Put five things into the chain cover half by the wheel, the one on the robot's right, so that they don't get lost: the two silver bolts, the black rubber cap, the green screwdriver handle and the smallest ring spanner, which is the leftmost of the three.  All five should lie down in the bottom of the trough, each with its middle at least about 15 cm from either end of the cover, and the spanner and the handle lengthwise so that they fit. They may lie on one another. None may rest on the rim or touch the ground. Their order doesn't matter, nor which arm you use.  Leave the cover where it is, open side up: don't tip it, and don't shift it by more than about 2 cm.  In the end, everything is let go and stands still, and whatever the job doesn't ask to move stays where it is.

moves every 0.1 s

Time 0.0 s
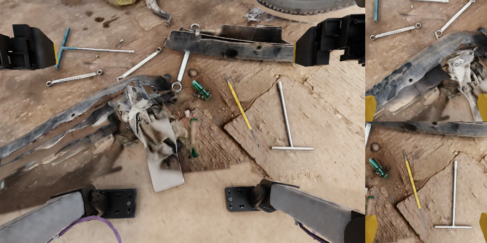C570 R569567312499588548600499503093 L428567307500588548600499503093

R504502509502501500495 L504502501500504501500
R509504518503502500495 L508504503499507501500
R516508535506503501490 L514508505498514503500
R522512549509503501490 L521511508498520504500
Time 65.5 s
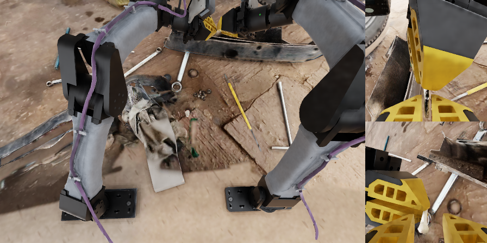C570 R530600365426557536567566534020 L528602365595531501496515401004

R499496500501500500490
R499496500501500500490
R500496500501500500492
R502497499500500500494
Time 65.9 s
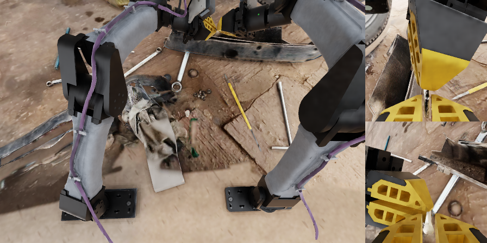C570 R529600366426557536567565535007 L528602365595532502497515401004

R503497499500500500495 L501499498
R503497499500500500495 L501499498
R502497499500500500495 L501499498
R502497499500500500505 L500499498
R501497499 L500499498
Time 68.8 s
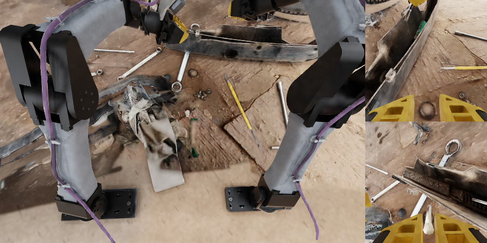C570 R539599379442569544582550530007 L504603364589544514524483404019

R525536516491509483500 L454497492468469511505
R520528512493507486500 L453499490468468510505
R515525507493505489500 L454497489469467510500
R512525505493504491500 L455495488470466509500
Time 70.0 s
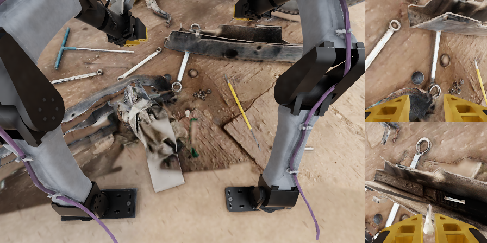C570 R546605384457579544590538521007 L468609360552580529585447493028

R502514499497501499500 L450489485479461509500
R501507499 L449485486481460509500
L449484487483459510500
R499492504 L449486485483459510500
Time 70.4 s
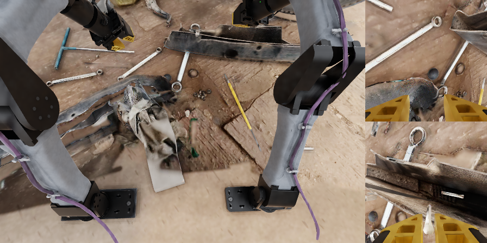C570 R546610383458581540591538519007 L456609358537588529583455532028

R499492504 L448487485484459511505
R500492504 L447489484484458511505
R500492504 L446493483484458512500
R499492503 L446498482483457512500
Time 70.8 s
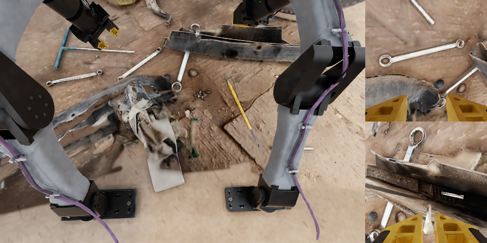C570 R546610383458581541591538519007 L444605358521593529568465565033

R499492503 L446503482483457513500
R499493502 L446508481483457513500
R500494501 L445510479483457514500
R500494500 L444509478484456514500
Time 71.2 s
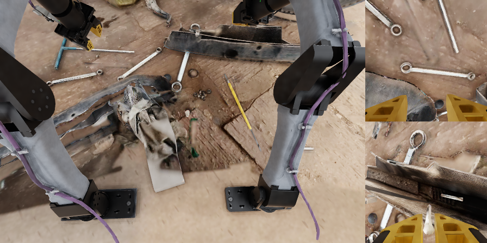C570 R546609384458580542591538520007 L431606357504597523540478589033

R500494500 L444508478486456516505
R499495499 L444508476486456517505
R499495499 L447508475487459517500
R499495499 L449508475489461517500
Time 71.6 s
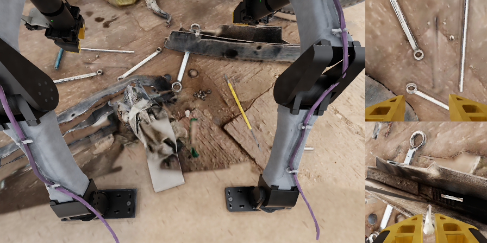C570 R546609384458580542591537520007 L418609356488598514506487599037

R500495499 L455507475490466517500
R500495499 L460505476491470516500
R500495499 L468502479492477514500
R499496499 L473500480492482512500
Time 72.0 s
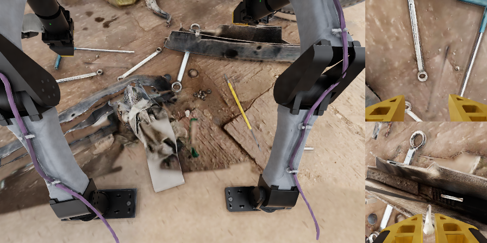C570 R546609384458580542591537520007 L410612354477597506482489598037

R499496499 L479499481492488510500
R499496499 L483498482493492509500
R500496499 L486498481492494508500
R500496499 L487498482492495507500
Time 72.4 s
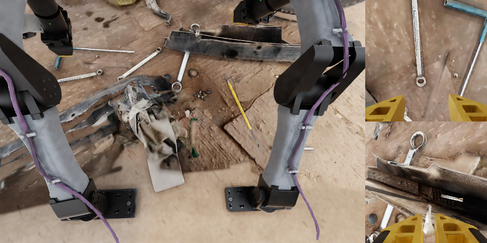C570 R546608384458580543591537520007 L409612354475597505477489597037

R500498499 L487499482492495507500
L487498483493496507500
L488499485494497506500
L491500489495498504500
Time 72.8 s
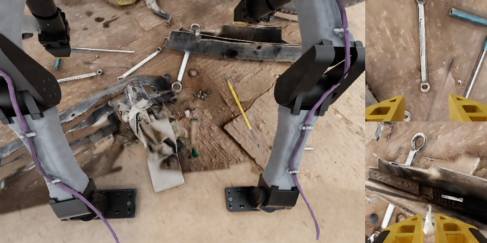C570 R546608384458580543591537520007 L406611351471596501475492596037

L494500492496499503500
L498501495497499501500
hold
hold
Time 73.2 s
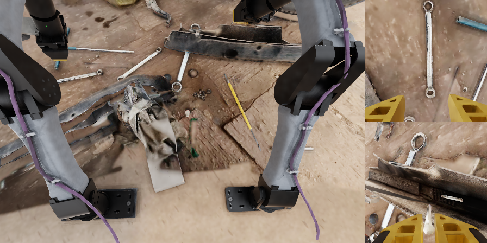C570 R546608384458580543591537520007 L405612349469595496474495596037

L501500502
L501498503
L501497503
L501498503
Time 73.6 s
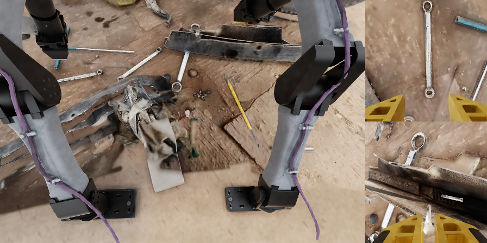C570 R546608384458580543591537520007 L405611349469595497474494596037

hold
L501502500
L501502499
L502501500
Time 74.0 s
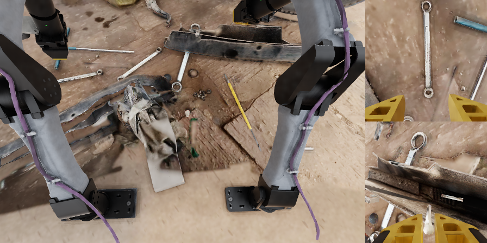C570 R546608384458580543591537520007 L405611350469595497474494596037

L501501500
hold
R499510502499499500500 L499506500500501501500
R500520503498499500500 L496512500
R500533505497498500500 L489524499500501504500
R500543507496498500500 L482526504503502507500
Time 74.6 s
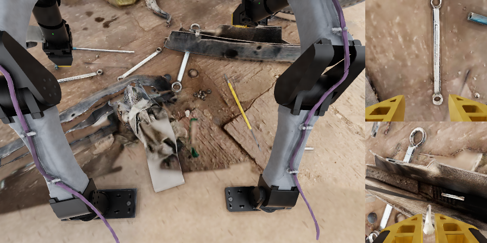C570 R546611383457581541590538519007 L405620346470595490473502596037

R500541510497498500500 L475526507505502511500
R500541513498498500500 L471519512509503513500
R501544513497498500500 L469517514510504514500
R501546513496498499500 L468518515509504515500
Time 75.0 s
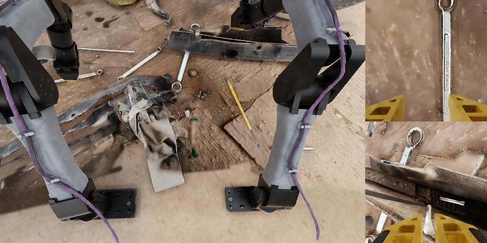C570 R546616385456580540590539520007 L400635344464592486474504596037

R502544514497498499500 L468515516509504515500
R502538516498498499500 L469517516508504514500
R502533514 L476517512506504511500
R502532512 L481518510504503509500
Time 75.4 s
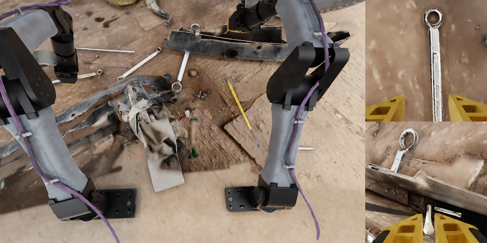C570 R546621389456580541590539520007 L393641346456589491476497597037

R502531505497498499500 L487518508503503507500
R502529502496498499500 L490520506502502506500
R502527500496498499500 L493517504502502505500
R502527500496498499500 L494513504502502504500
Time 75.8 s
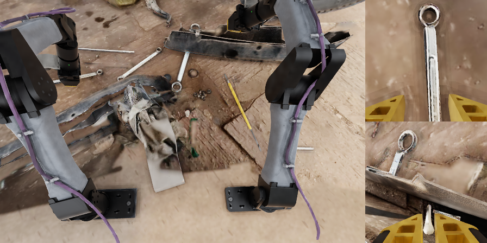C570 R546622390456580542590539520007 L392646347454588492476496597037

R502527500496498499500 L494510503502502504500
R502527500496498499500 L495510503501502504500
R502525500496498499500 L495509502501502503500
R502519499496499499500 L495507502501502503500
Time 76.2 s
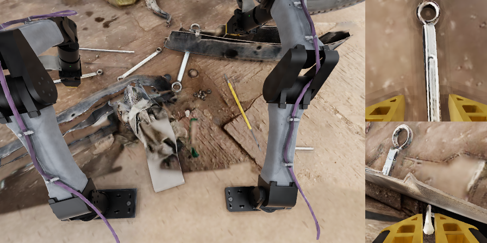C570 R546627391456581539590539521007 L392647347453588493476495597037

R501509498 L496506502501502503500
R502501497 L496506502500502503500
R501497498 L496506502500502503500
R501497499 L496506502500502503500
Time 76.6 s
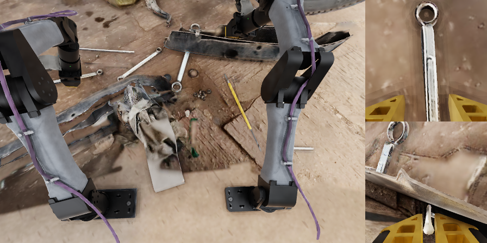C570 R546630390456582537590539520007 L391647348452588494477494597037

R501497500 L497506501
R501497500 L498506500
R501497501 L500506499
L501506499
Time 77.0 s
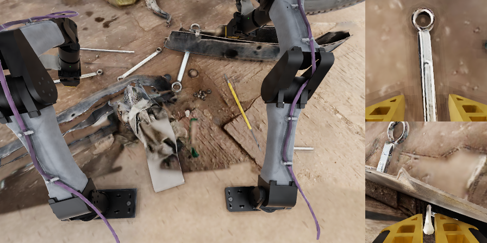C570 R546629390456582537590539520007 L390647348450586494479494597037

L502506499
L502506499
L502506499
L502506499
L502506498
L502506498
L502506498
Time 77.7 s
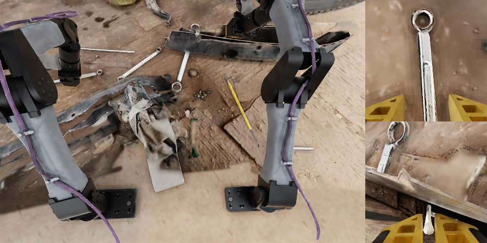C570 R546629390456582537590539520007 L390647348449586494479494598037

L502506498
R500500500500500500514 L502506499500499498495
R500500500500500500511 L502506498500499498495
R500500500500500500507 L503506499500499498490
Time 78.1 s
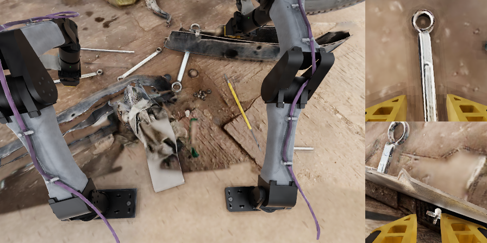C570 R546629390456582538590539520018 L390647348449586494479494598032

L503506499501499497490
L503506500501500497490
L503505501501500497490
L503505502502500497490
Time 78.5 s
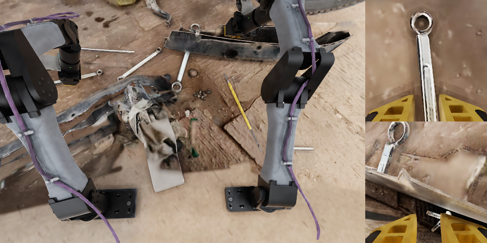C570 R546629390456582538590539520018 L390647347448585493479495598017

L504505502502500496490
L504505502501500496492
L504505502502500496493
L504505502501500496494
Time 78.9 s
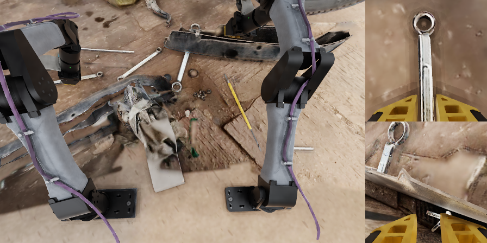C570 R546629390456582538590539520018 L390647347448585493479495598012

L504505502501500496495
L504505502501500496495
L504505502501500496505
L504505502501500496500
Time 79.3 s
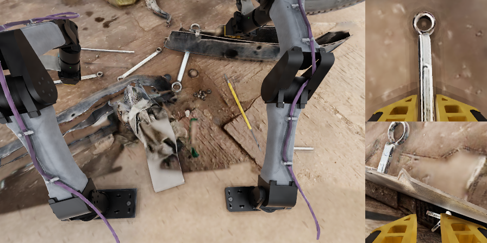C570 R546629390456582538590539520018 L390647347448585493479495598012

R500495496 L504500502501500496500
R499489493 L503495502501500496500
R498481487 L503489502501500496500
R498467486503500500500 L502482503502500497500
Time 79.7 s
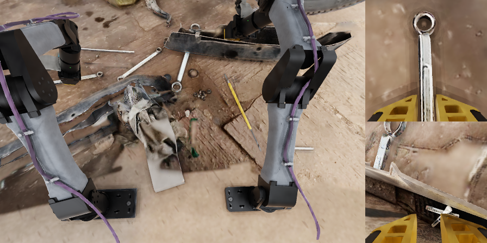C570 R546630387456583534590540519018 L390647347448585493479495598012

R498453488506500500500 L503468503502500496500
R498443492509500501500 L505453503503501496500
R492437490509499503500 L512431503505506495500
R486438484506498505500 L517409503508511497500
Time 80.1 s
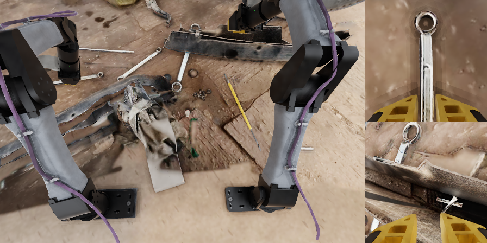C570 R546617385456581539590538522018 L391645346452588493480497598012

R467446473501494511504 L530388503512519497500
R450452463497491516500 L540377500516525498500
R434455456494488521507 L559391495516533498500
R421457450491485523505 L573411494515538498500
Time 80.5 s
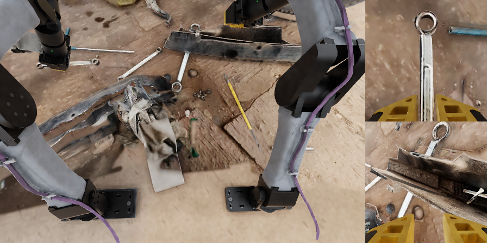C570 R536605378445576535583549526024 L402619344457589513501486599012

R417458448490483525507 L580436495515540499500
R419460447488483525505 L580448501517541500500
R423460445486483525507 L579453503520541500500
R425458445485482525500 L578451506523540500500
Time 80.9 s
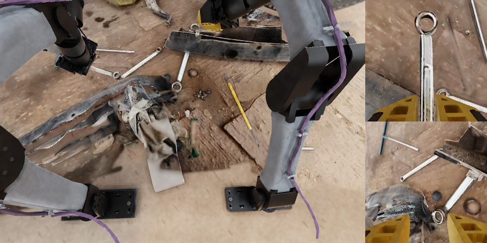C570 R513598365426565517566567533032 L427614338469590532539481590012

R428459446485483523505 L577448508525540500500
R431458450486483522500 L578446509526540499500
R440470460488487518500 L579446508527540499500
R448483469489491514500 L579446507528540498500
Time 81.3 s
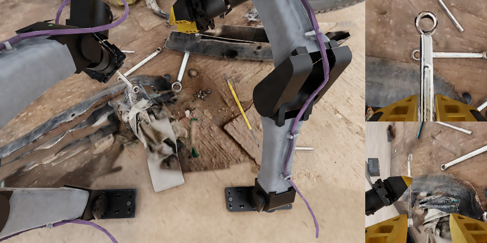C570 R493588353414552499548580535036 L450611336487585551570471565012

R462498480490495509500 L578446506528539498500
R473500488494497506500 L577445506528537497500
R483492494499498506500 L569444507528533496500
R488489495500498506500 L562444506527529495500
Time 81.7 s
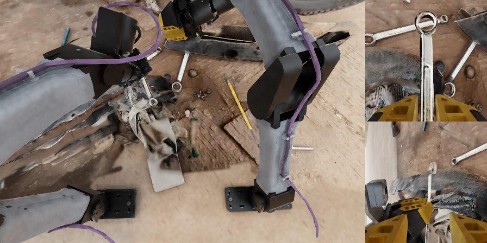C570 R487590351413550494546584530036 L470609334508578562588465533012

R490490494500498505500 L547445507524522495500
R491491493500498505500 L538445508522517494500
R491491493500498504500 L526446508520511494500
R491491493500498504500 L519449507518508494500
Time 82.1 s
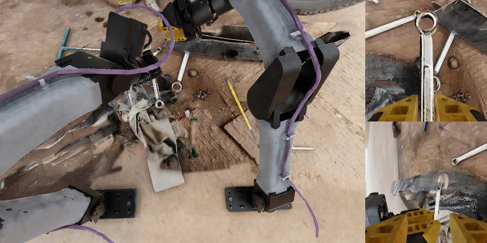C570 R486591351413549494545585529036 L478607334517574565591463518012

R492488493501498504500 L514451506516505494500
R494489494502498503500 L513451505515504494500
R498490496502499502500 L513451505515504493500
R500493498 L513452505515504493500
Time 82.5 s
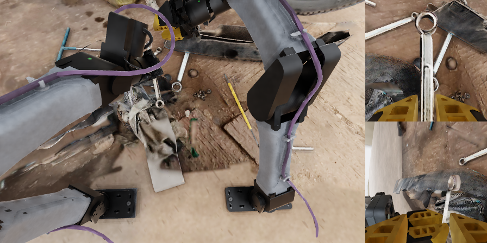C570 R484588349412546492542586530036 L479605334519572567591462516012

R501497500 L511455505514503494500
L507465505511502495500
R501503501 L504478504506501497500
R501503501 L502488504503501499500
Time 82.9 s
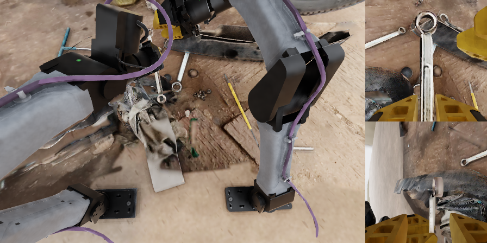C570 R484587349411545493541586531036 L481597335523564573590457509012

R501503501 L501493503
R501503501 L501495502
R501503501 L500498501
R501503501
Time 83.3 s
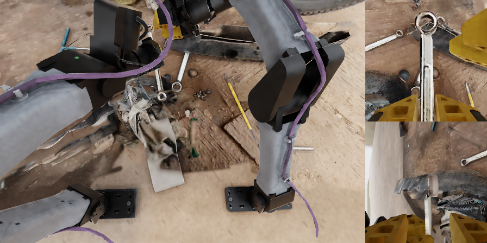C570 R484587349411545493541586531036 L482595336524563574590456508012

R501503501
R501503501 L499502500
R501503501 L499502500
R501503501 L499502500
R501503501 L499502500
R501503501 L499502500
R500503501 L499502500
R501502501 L499502500
R497505499 L499502500
R493507498 L499502500
R490509498 L499502499
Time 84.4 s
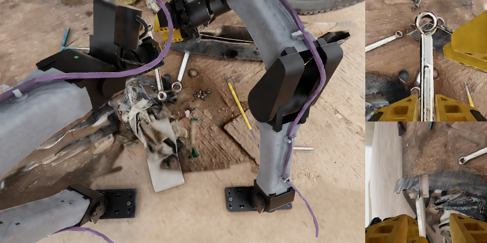C570 R484590349412546492542586529036 L482595336524563574590456508012

R486503497 L499503499
R484498497504500501500 L499503499
R483495498504500501500 L499503499
R485492499505500501500 L500502499
